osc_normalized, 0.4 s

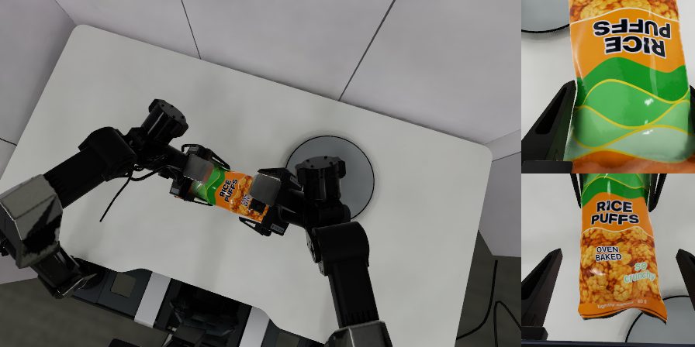R 310 -43 198, 4 77 -64, 100 -5 0, 96. L 312 47 138, -4 -77 -64, -100 5 0, 83. Camera 236 -80 844, 18 6 -98, 33 -95 0

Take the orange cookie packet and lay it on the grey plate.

[0.009, 0.109, -0.259, 0.043, 0.010, 0.036, -1.00, 0.000, -0.002, 0.001, 0.000, 0.000, 0.000, -0.64]
